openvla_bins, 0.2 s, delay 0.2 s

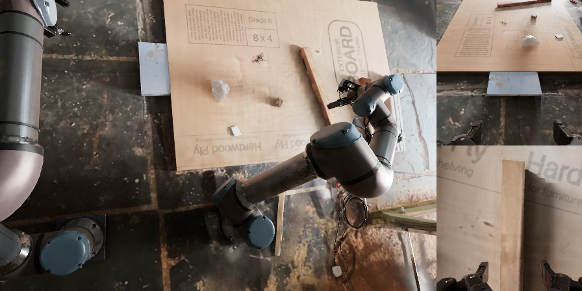R 557 -196 1272, -30 9 95, -90 31 -31, 68. L -441 -368 779, 36 8 93, 10 99 -12, 88. Camera 1122, 28 -14 -95

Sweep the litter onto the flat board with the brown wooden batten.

126 128 134 128 128 128 199 128 128 128 128 128 128 255
